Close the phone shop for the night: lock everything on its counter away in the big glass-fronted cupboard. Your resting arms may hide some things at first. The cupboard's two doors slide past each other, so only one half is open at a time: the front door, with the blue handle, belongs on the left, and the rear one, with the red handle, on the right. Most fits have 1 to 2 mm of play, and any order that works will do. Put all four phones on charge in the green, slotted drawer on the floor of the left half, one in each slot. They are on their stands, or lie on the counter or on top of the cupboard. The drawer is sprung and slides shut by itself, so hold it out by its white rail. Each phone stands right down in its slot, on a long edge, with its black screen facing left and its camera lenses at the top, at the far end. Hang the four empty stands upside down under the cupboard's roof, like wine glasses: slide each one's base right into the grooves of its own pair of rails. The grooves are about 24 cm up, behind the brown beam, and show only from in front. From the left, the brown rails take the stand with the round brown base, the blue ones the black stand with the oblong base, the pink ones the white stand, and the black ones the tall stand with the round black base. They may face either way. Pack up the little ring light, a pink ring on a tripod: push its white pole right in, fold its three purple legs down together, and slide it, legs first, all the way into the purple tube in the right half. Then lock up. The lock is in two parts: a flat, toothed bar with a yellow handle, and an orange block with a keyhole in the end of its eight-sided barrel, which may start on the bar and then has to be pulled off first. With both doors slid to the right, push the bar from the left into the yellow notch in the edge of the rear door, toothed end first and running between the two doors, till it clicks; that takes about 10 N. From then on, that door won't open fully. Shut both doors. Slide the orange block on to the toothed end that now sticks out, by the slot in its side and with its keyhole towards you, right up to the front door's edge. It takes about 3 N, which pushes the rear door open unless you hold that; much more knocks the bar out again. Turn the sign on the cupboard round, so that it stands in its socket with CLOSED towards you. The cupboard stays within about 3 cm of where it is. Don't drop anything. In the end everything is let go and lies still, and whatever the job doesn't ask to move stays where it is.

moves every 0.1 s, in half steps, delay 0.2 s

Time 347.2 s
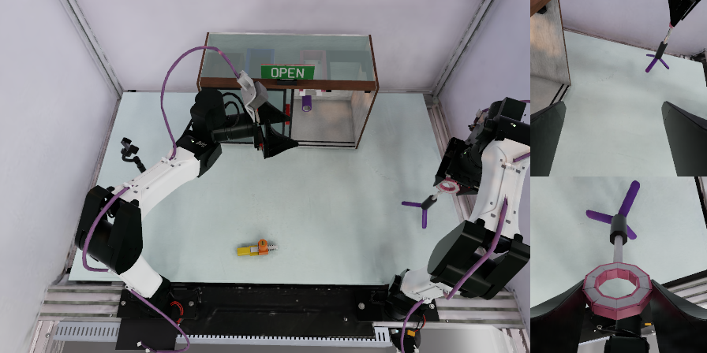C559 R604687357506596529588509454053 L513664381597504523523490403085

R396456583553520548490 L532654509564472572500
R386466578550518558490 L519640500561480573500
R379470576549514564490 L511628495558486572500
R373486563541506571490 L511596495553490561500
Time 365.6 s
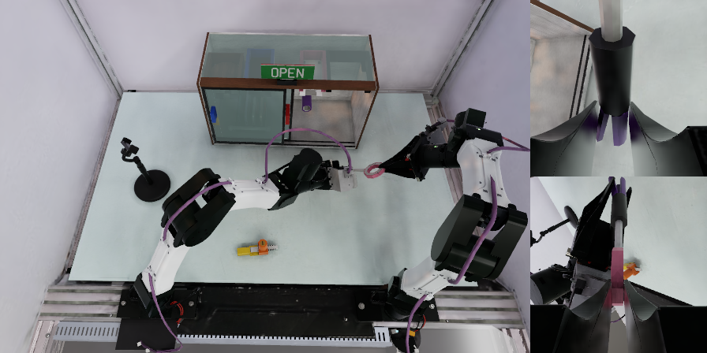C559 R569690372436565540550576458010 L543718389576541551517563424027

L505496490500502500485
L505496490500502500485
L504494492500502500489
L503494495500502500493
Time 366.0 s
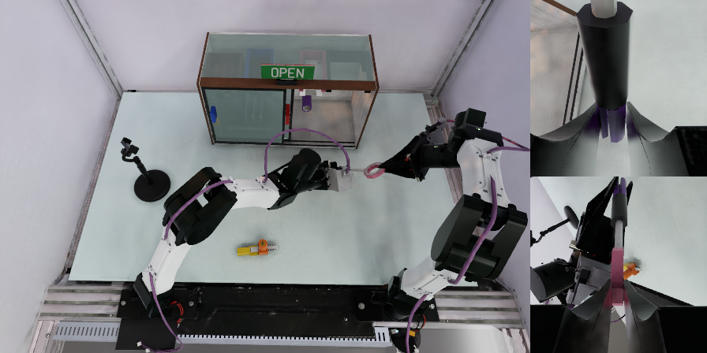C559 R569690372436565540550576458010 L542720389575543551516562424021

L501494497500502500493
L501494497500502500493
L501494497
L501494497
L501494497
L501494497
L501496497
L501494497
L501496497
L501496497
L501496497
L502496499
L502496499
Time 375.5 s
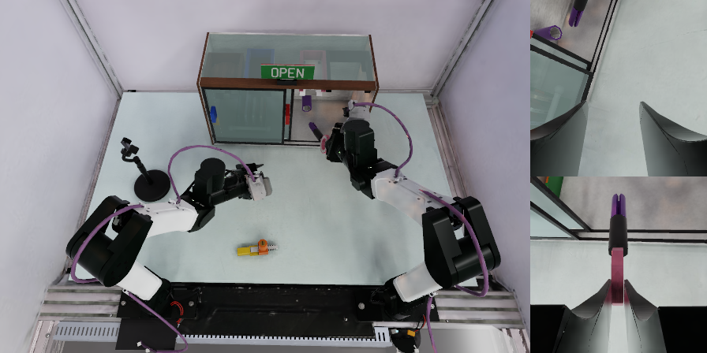C559 R538702401481542589597524509010 L493706378582525552527562427045

R496466501563540487491 L510480493510506497500
R499468490560540492491 L510482493510506497500
R503478484553538496491 L506486494508504498500
R507486483548536500491 L505488494506504498500
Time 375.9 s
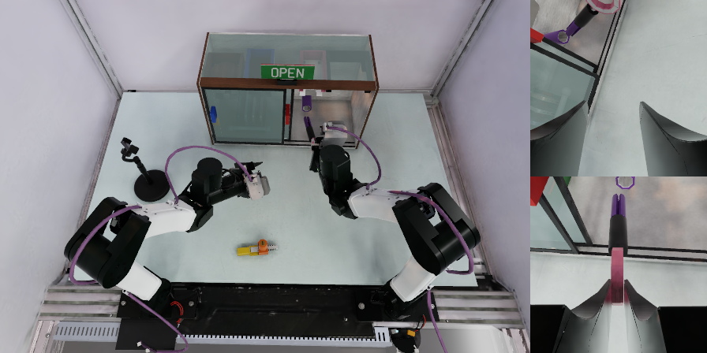C559 R530706400490522597599508508010 L493704378583523551528564428045

R506496492541532504491 L503492495
R504500499535526506491 L503498495
R507516508525520505491 L501502496
R507528517518514503491 L501506497
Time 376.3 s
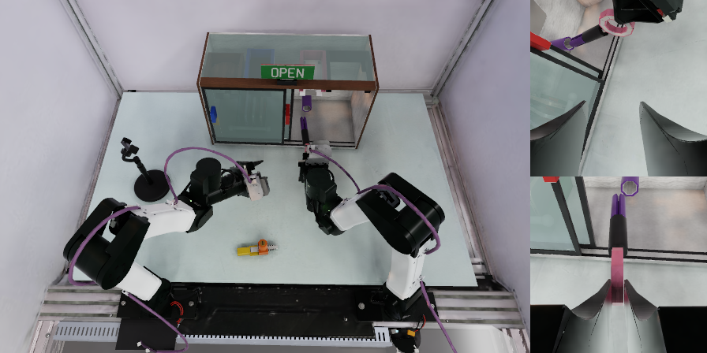C559 R525712397496507600600500504010 L494702378584520551527566430045

R511522530511512503491 L499504498
R511512543509512503491
R514482550513514508491
R521466554514518512491
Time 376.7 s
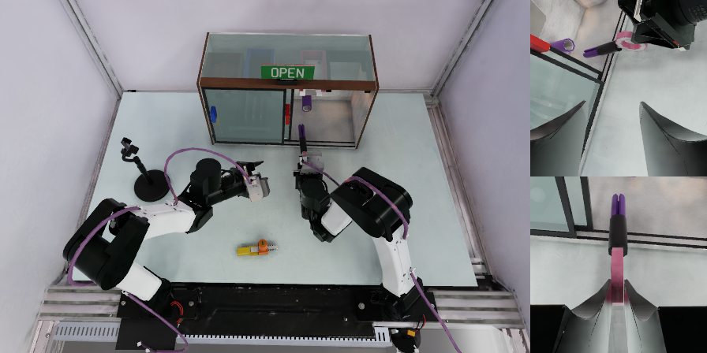C559 R524723398497506600600495504010 L494702378584520550527566430045

R523466539514516512491
R518472524511514509491
R514482512509512508491
R513484508509512508491
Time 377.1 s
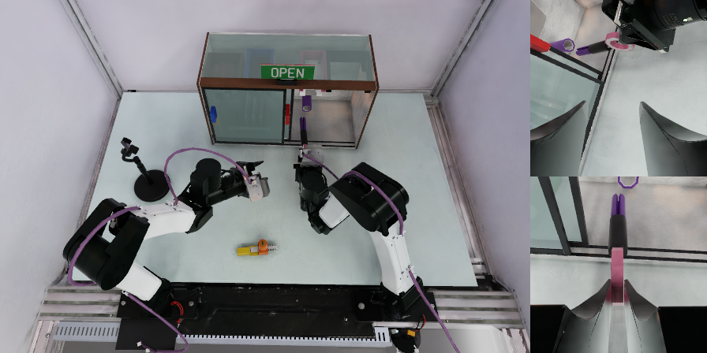C559 R525721404499503600600497501010 L494702378584520550527566430045

R513484508509512508491
R513482508509512508491 L500504500
R511480509509510508491 L500504500
R511482507506510506491
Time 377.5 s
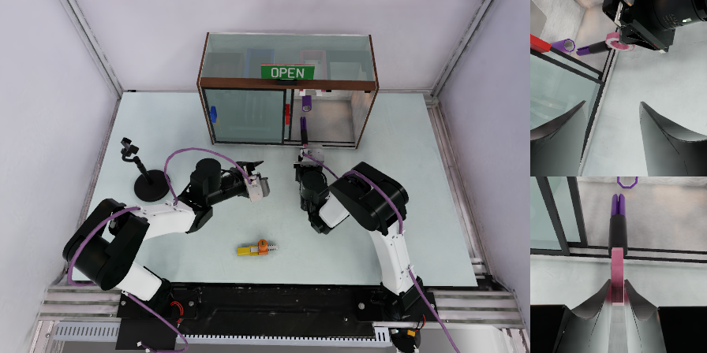C559 R525721404499503600600497501010 L494702378584520550527566430045

R510488505506508505491 L500504500
R509496501501506502491
R506500500
R504504499
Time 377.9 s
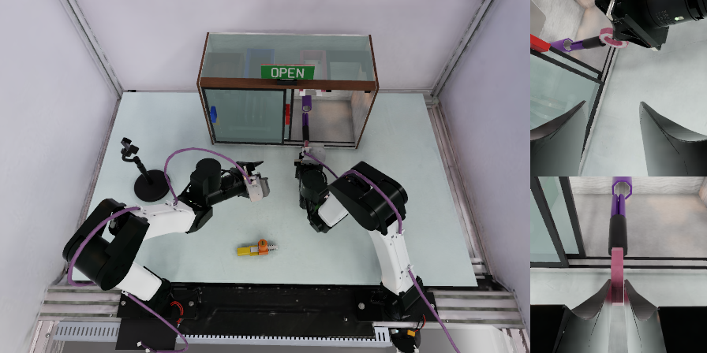C559 R525719405503499600600500497010 L494702378584520550527566429045

hold
hold
hold
hold
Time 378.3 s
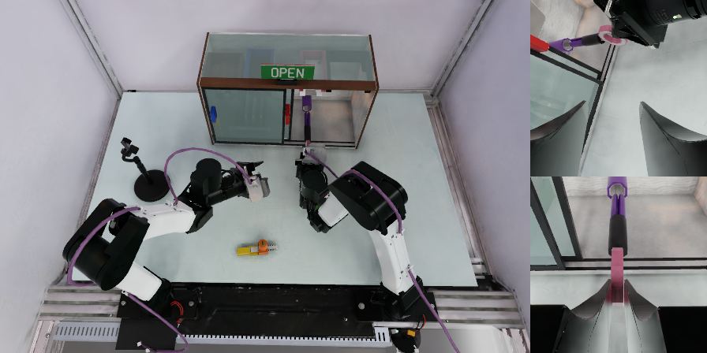C559 R526719406504499600600500496010 L494702377584520550527566429045

R497504499
hold
hold
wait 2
R498496501
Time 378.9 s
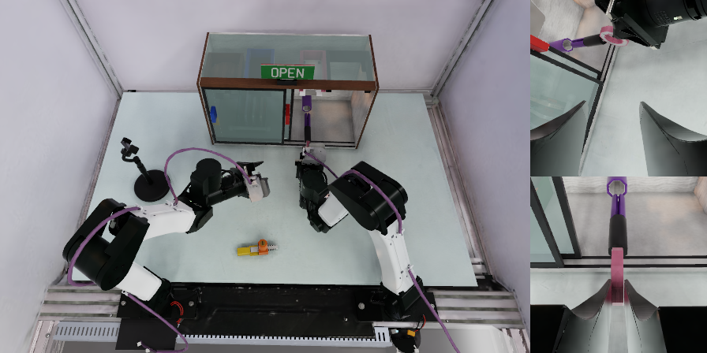C559 R526719405504500600600499496010 L494702377584520550527566429045

R498496501
R498496501
R500496500
R499494504503500501491
R499492511
R498492515504498501491
R498490521
R496494522
R495498523
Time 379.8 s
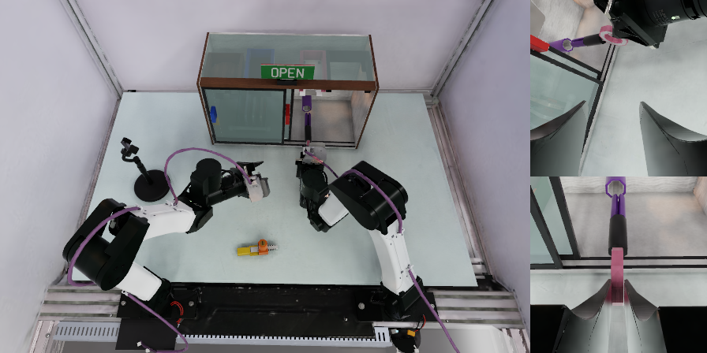C559 R527719406505500600600500495010 L494702377584520550526566429045

R493502517
R493508511
R495514504
R495516504498498494491
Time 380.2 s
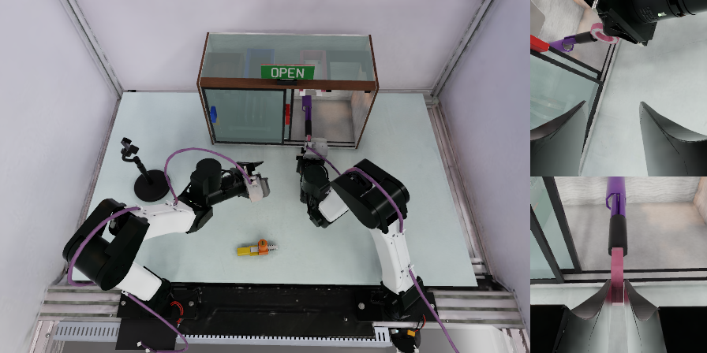C559 R527717409505498600600502495010 L494702377584520550526566429045

R497516503
R497514503
R498510501
hold
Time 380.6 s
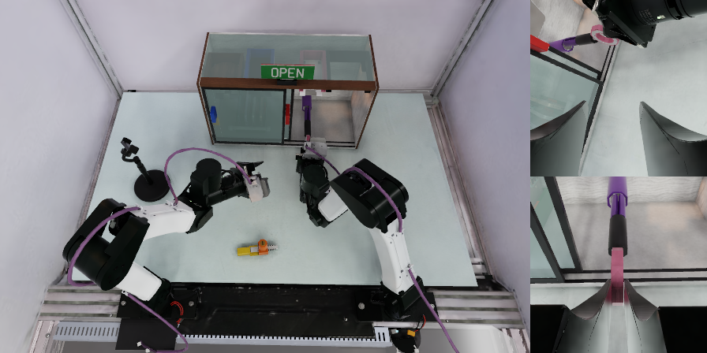C559 R526718409504498600600501496010 L494702377584520550526566429045

hold
R500496500
R500496500
R500496500
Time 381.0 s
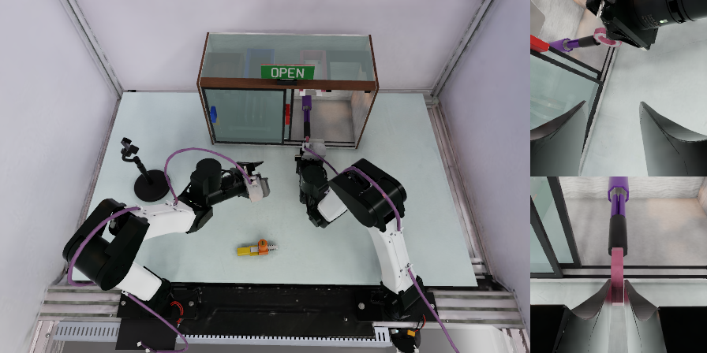C559 R526719409504499600600499496010 L494702377584520550526566429045

R500496500
R500496500
hold
hold
hold
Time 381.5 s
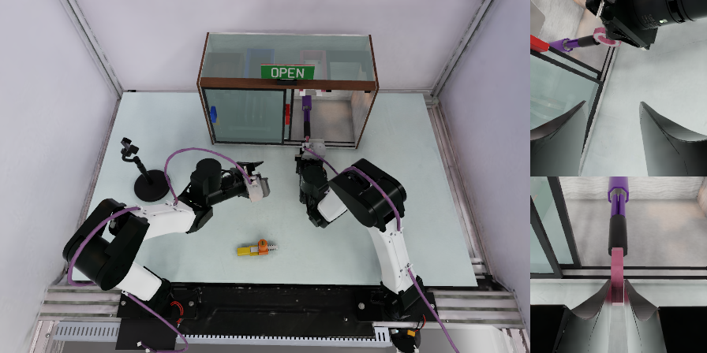C559 R526719409504499600600499496010 L494702377584520550526566429045

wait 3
R500502506
R500504513
R499502511
R502502508
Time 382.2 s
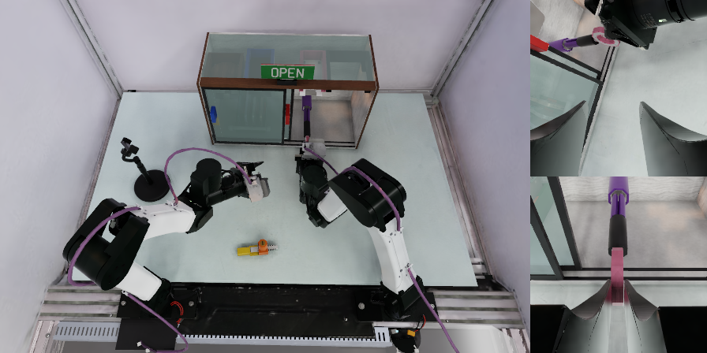C559 R526719410504498600600499496010 L494703377584520550526566429045

R503502503
R501504502
hold
hold
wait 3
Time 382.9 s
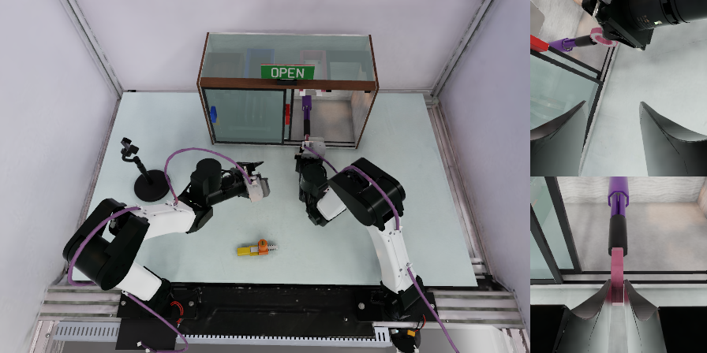C559 R526718411504498600600500496010 L494703377584520550526566429045

hold
hold
R499504498
hold
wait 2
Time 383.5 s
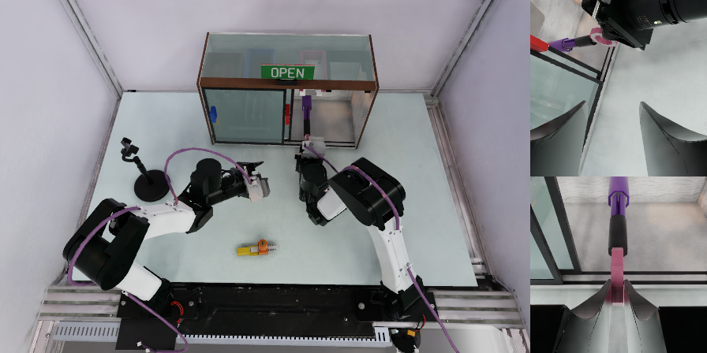C559 R526719411504498600600500496010 L494703377584520550526566429045

hold
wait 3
R501498497496500501491
R501496496
R501496497
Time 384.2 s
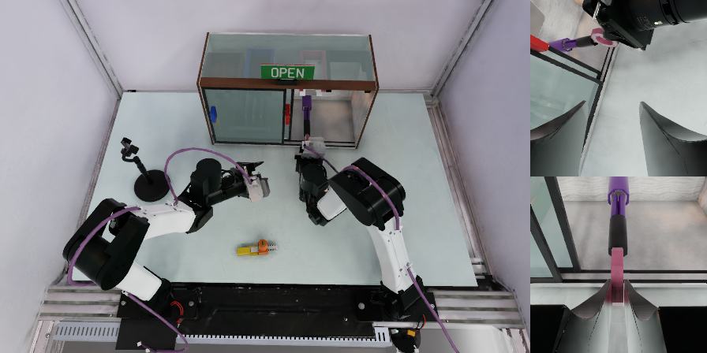C559 R526719411504499600600499496010 L494703377584520550526566429045

R501490497
R501490497
R501490497
R501490497
R501492497
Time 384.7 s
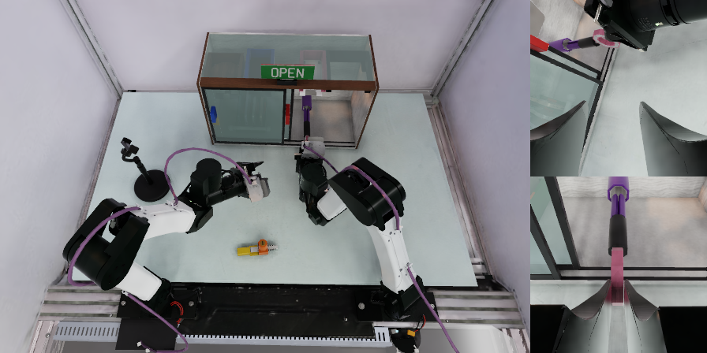C559 R526720411504500600600499496010 L494703377584520550526566429045

R501492497
R501492497
R501494497
R501496497
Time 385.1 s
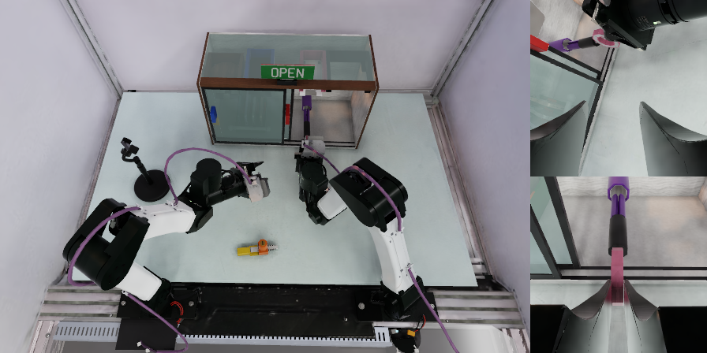C559 R526719411504501600600499496010 L494703377584520550526566429045

hold
hold
hold
R500494500
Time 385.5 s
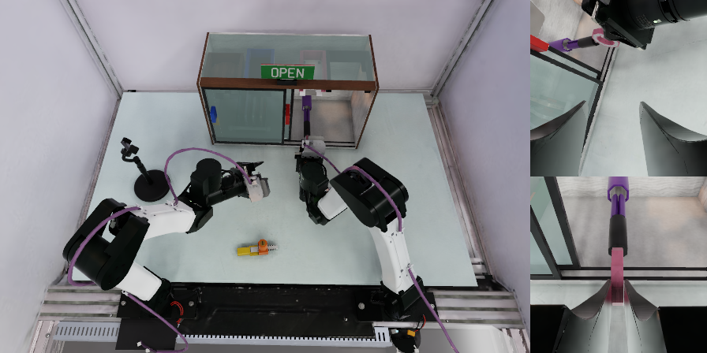C559 R526719411504501600600499496010 L494703377584520550526566429045

R500494500
R500494500
R500496500
hold
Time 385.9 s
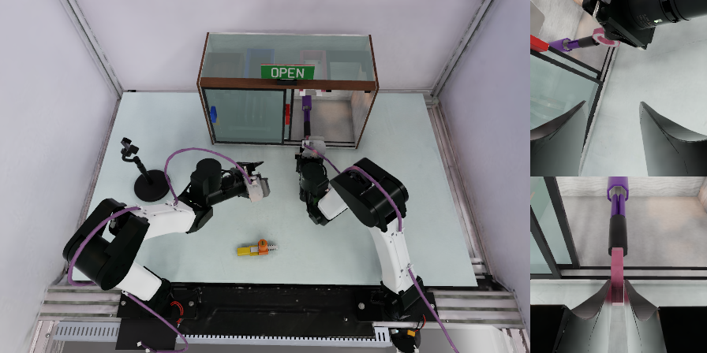C559 R526719411504501600600499496010 L494703377584520550526566429045

hold
hold
hold
hold
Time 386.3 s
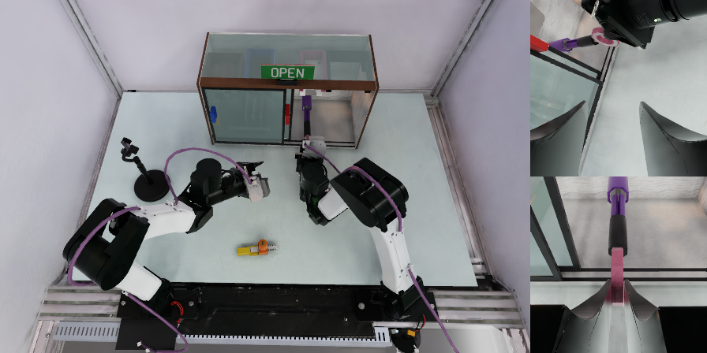C559 R526719411504500600600499496010 L494703377584520550526566429045

R502500506
R501500510
R498500515
R498500521
R498500521
R496500526
R494502529
R495504531
R498506532
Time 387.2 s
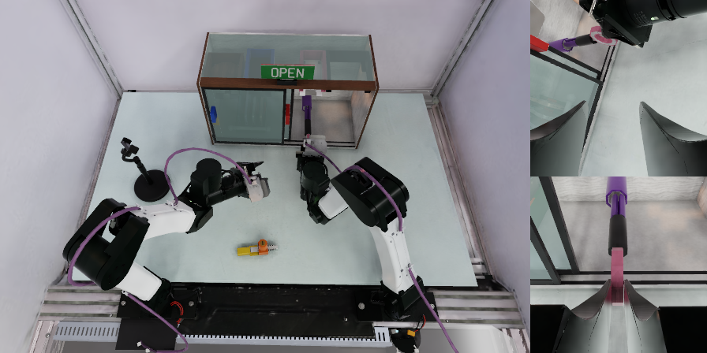C559 R527718412504500600600500496010 L494703377584520550526566429045

R498506534
R498506534
R498506534503500501491
R497506537
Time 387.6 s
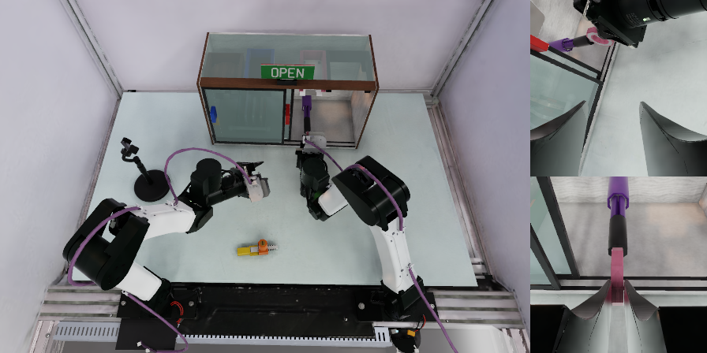C559 R527718414503501600600499497010 L494703377584520550526566429045

R498506534
R496506535
R496506535
R496506535
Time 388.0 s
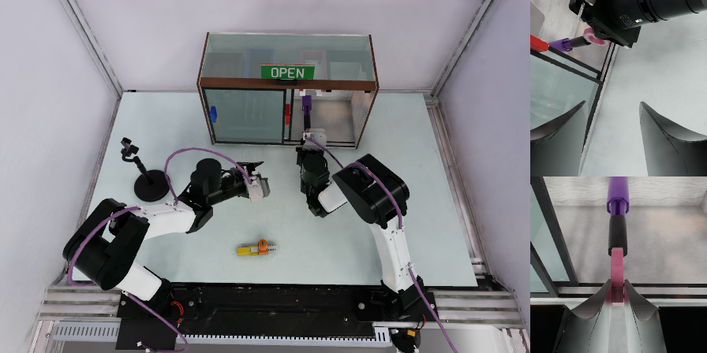C559 R527718416503500600600499497010 L494703377584520550526566429045

R496506535
R496506535
R496506535
R496506535
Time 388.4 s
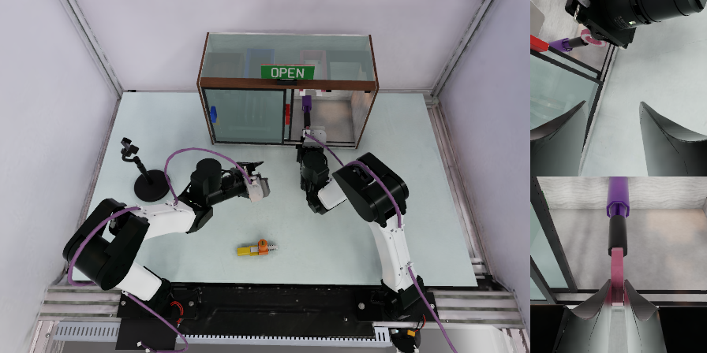C559 R527718419503500600600499497010 L494703377584520550526566429045

R496506535
R498506534
R498508534
R497508537
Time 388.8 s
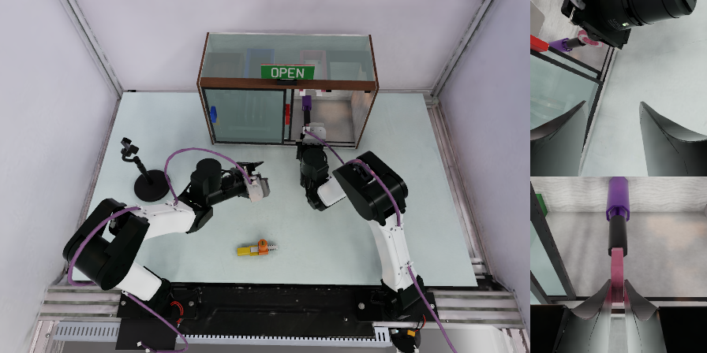C559 R527718421503500600600499497010 L494703377584520550526566429045

R496506535
R496508535
R498508534
R498508534
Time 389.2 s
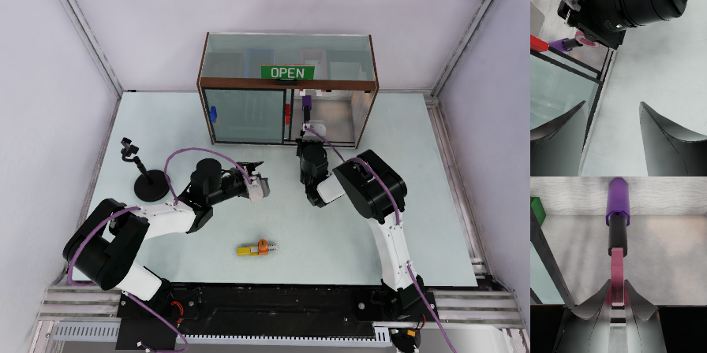C559 R527718424503500600600500497010 L494703377584520550526566429045

R498508534
R496508535
R496506535
R497506537
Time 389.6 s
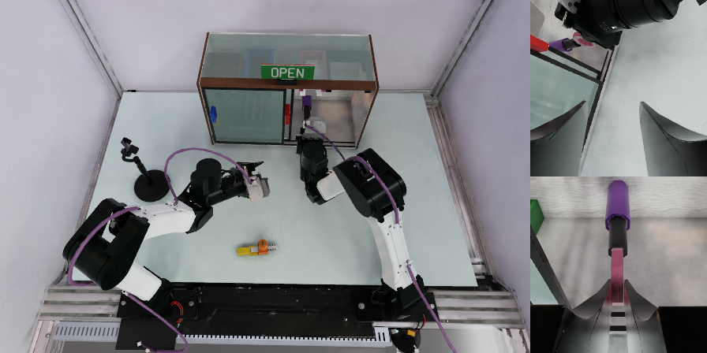C559 R527718426503500600600500497010 L494703377584520550526566429045

R497506537
R498506534
R498506534
R498508534
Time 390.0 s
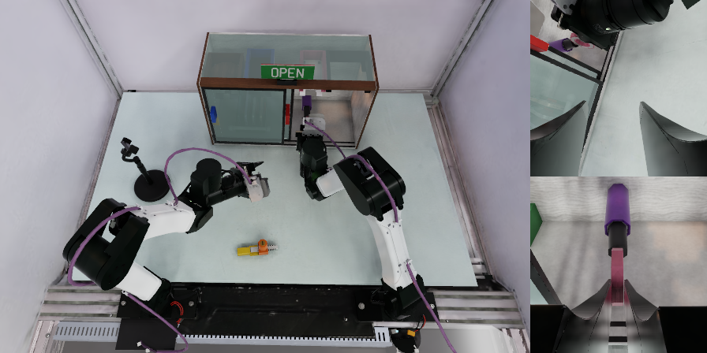C559 R527718429504500600600499496010 L494703377584520550526566429045

R496508535
R496508535
R496508535
R498506532
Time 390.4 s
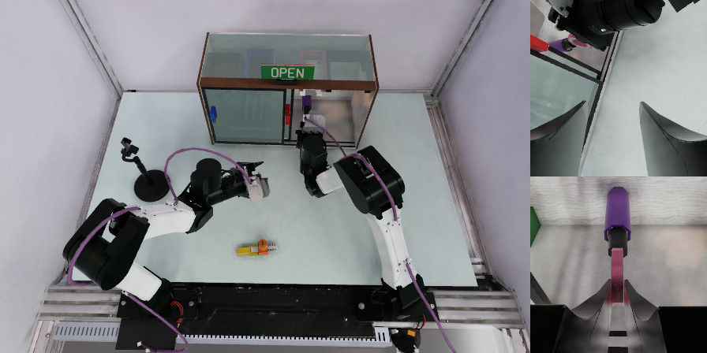C559 R527718432504500600600500496010 L494703377584520550526566429045

R496506528
R496508522
R496508522
R496506522
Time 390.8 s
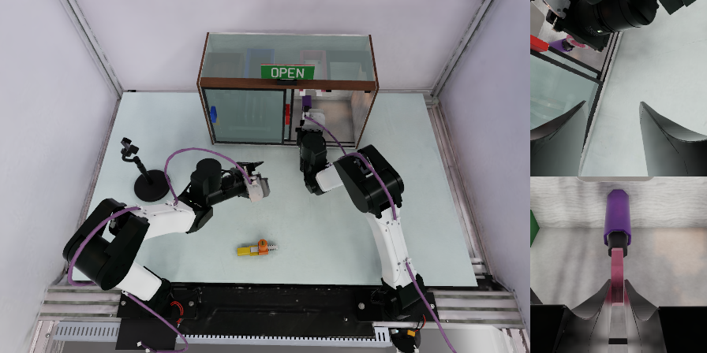C559 R527718433504500600600500496010 L494703377584520550526566429045

R496506522
R496506522
R496506522
R496506522
R496506522502500499522 L474536525488484521500
R496506522502500499522 L449570550475466541500
R496508522502500499520 L426584565468454558500
R500524513 L409590564464450566500
R503528482497502497500 L393586546463454570500
R504512461500504500500 L382580533462456573500
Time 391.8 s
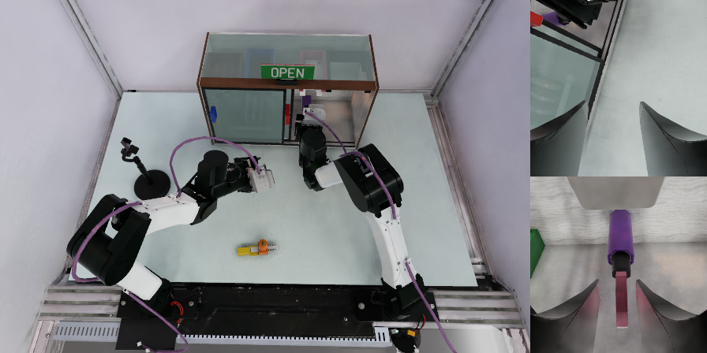C559 R527714437504496600600502496031 L491707385573535558526564428045

R501494437503504501500 L371570517463460575500
R502486420505506503500 L368558508463462575500
R493474412505502509500 L365548492461468575500
R490458413507500517500 L364540482461470575500
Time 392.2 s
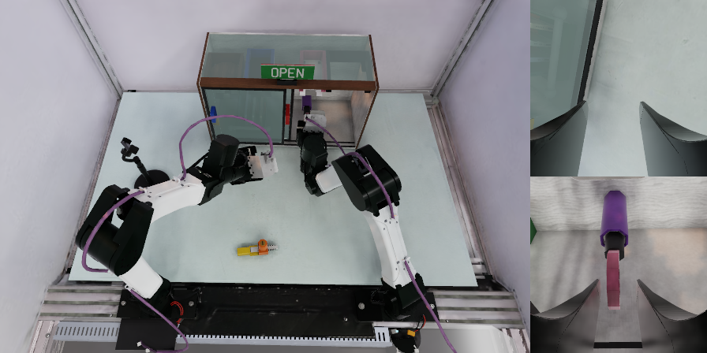C559 R528720433505499600600501495031 L479714392546561564523562425045

R506434419510498532516 L361530470458474574500
R524422421510494545516 L360522462458478574500
R548396418513496561511 L356508455455480577500
R558374412515494573500 L354496449454484580500
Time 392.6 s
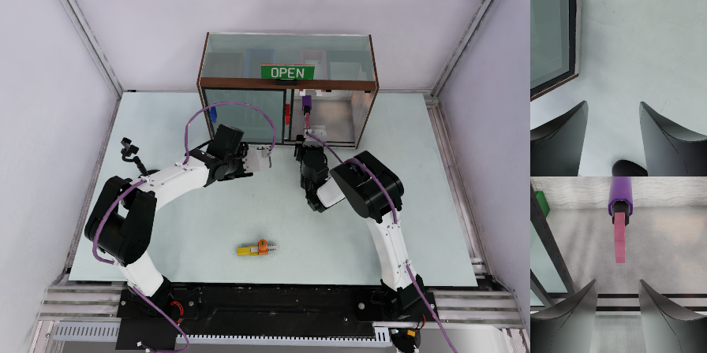C559 R527720420502500600600505498040 L464717394516580558515556419045

R571366406517494583500 L352478444450486583500
R577370398519494588500 L348466437447488584500
R574394387519492588500 L348450437445492584500
R569418378517488587500 L348438437441494586500
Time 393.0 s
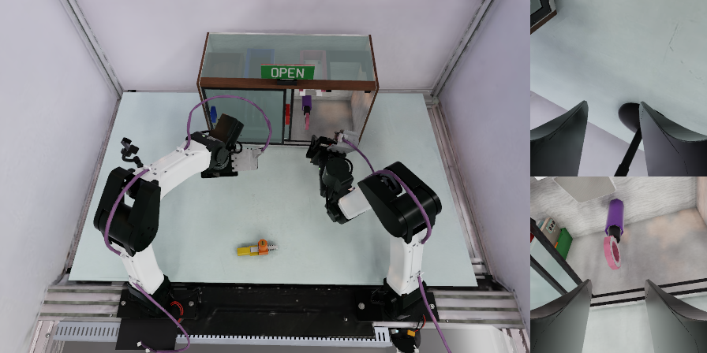C559 R537703407502494600593536500046 L448716391484588544505546411045

R567442378515490573500 L357428440442496581500
R568456382513494563500 L368422445441498579500
R544476419509496541500 L384428457446500569500
R519498454501496525500 L397436467450500562500
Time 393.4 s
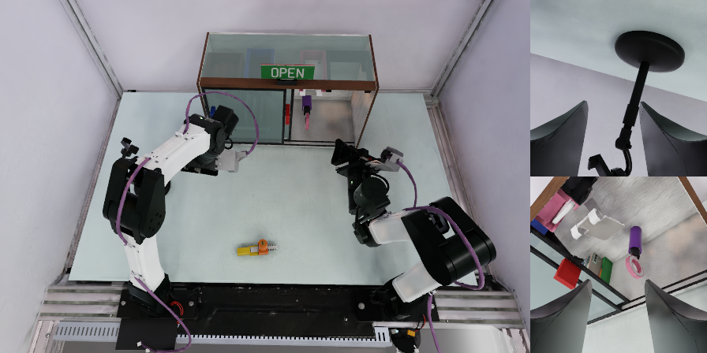C559 R550688390505485599573568507046 L431708388453585526497528404045

R502516485495496510500 L410466480464500547500
R499530490490496503500 L418492492473500536500
R499530490492498500500 L426510479476500524500
R500530492491498499500 L431522467476498516500
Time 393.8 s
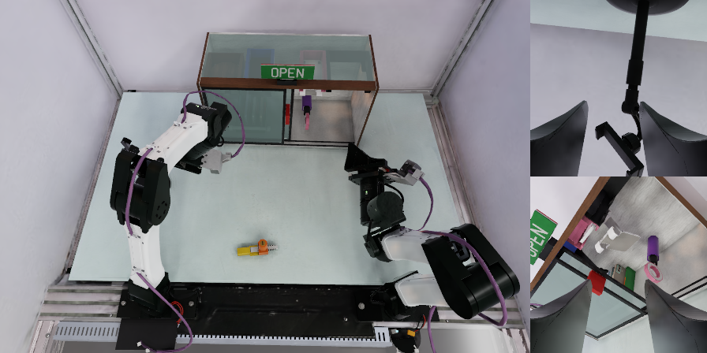C559 R554683383507479598562577512046 L420702388436575514494513401045

R500528492491498499500 L449520464477498514500
R501518496493498498500 L465508467481500512500
R499512496 L476496476487502511500
R499506498 L480494477487502511500
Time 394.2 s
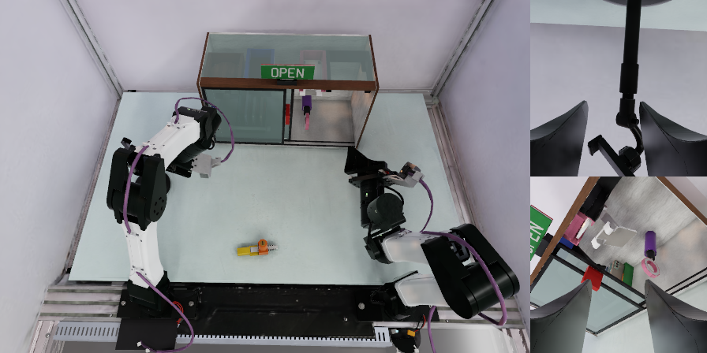C559 R554685382506482598562578511046 L413706387432573509496508400045

L480492475487502511500
R502494499 L480490475487500511500
R502494499 L480490477486500509500
R502496499 L483490480490500507500
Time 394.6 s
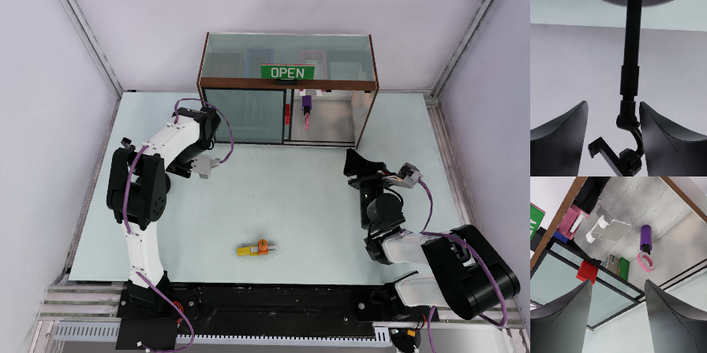C559 R553687382505484599562578509046 L412706387432572509495507400045

L489492485493500504500
L495492489
L499492496
L500492500
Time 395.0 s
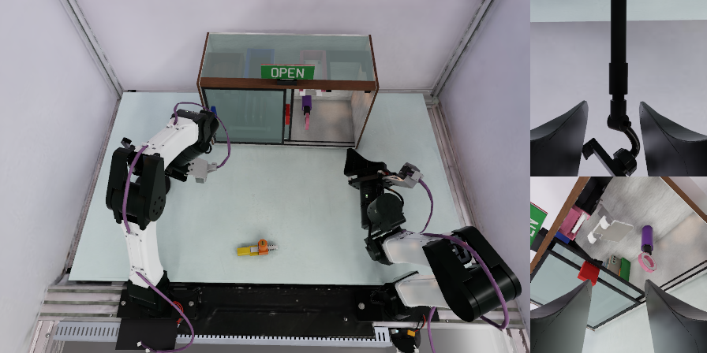C559 R553687382505484599562578510046 L410706384429570505495501400045

L501494502
L501496502
hold
hold
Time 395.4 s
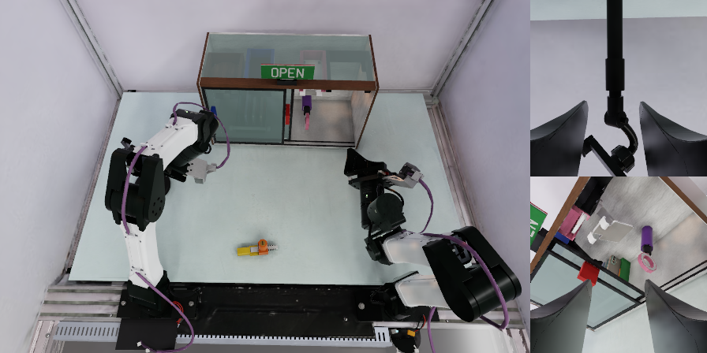C559 R554687382505484599562578510046 L410705384429570505495501400045

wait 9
L498510501500504500500
L494518500498506501500
L487526498498506501500
L482526502
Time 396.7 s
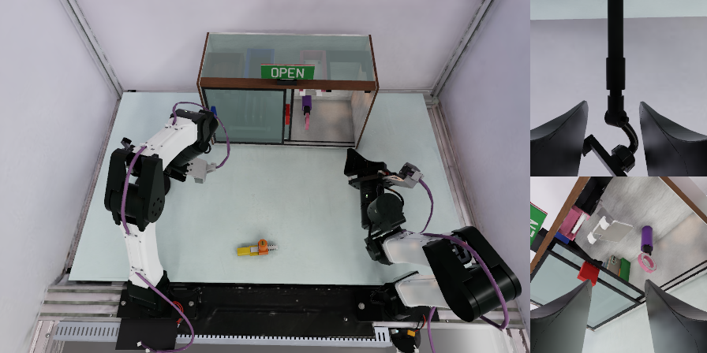C559 R554687382505484599562578510046 L410705384429570505494501400045

L485518505
L485514507
L487512506
L487514504
